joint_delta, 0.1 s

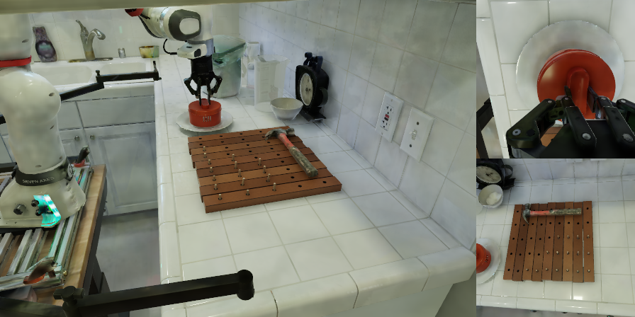R joints 40 6 -9 -127 0 133 121, 467 280 92, 0 0 -100, 100 -1 0, 27. Camera 344 -796 500, 19 83 -52, 97 -23 0

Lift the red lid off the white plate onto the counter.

R505479511527495452468473
